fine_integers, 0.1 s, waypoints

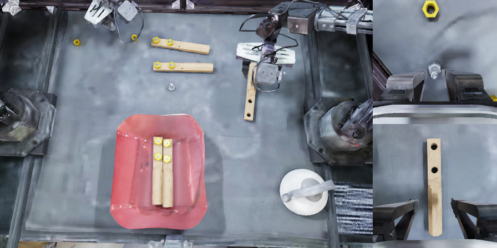R 145 -222 73, -24 3 -97, 15 99 0, 47. L 350 237 26, 0 0 -100, -87 49 1, 19. Camera -246 -27 831, 30 1 -95, 3 -100 0
14508,-22222,7294,-2160,-28883,-227,4653,34993,23719,2615,15871,-27083,-80,1871

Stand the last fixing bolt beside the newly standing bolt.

14528,-22192,2006,-2218,-28847,-173,4642,35020,23677,2719,15740,-27118,-44,0
